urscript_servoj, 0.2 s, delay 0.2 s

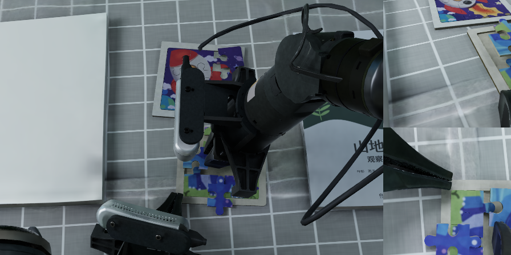R joints 40 112 -64 30 36 -73, 266 3 32, 2 39 -92, 100 -3 2, 6. L joints -84 116 -25 -70 -66 4, 210 50 14, 88 -23 -42, -26 -97 -1, 0. Camera -25 19 711, 43 2 -90, 1 -100 -2
servoj([0.6959, 1.9555, -1.1144, 0.5241, 0.6344, -1.2733]) # right
rq_move(239) # right
servoj([-1.4741, 2.0221, -0.4386, -1.2237, -1.1566, 0.0744]) # left
rq_move(255) # left

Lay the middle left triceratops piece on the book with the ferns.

servoj([0.6957, 1.9403, -1.1213, 0.5278, 0.6359, -1.2751]) # right
rq_move(253) # right
